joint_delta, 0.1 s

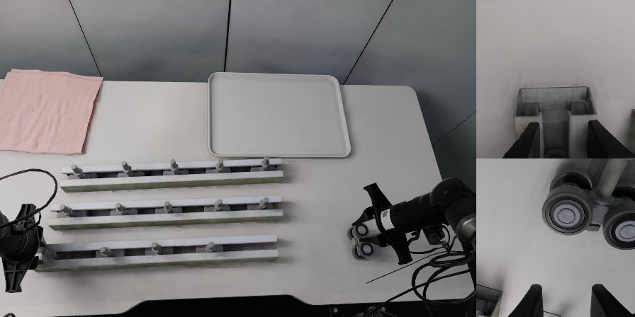R joints -23 84 -39 20 59 36, 200 -320 102, 1 33 -94, -94 -32 -12, 29. L joints 20 85 -27 -1 38 -71, 173 369 54, 0 0 -100, 100 2 0, 29. Camera 28 22 843, 42 -9 -90, -3 -100 9

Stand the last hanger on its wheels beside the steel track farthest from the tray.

R416527499527517449501 L502518502495497504501
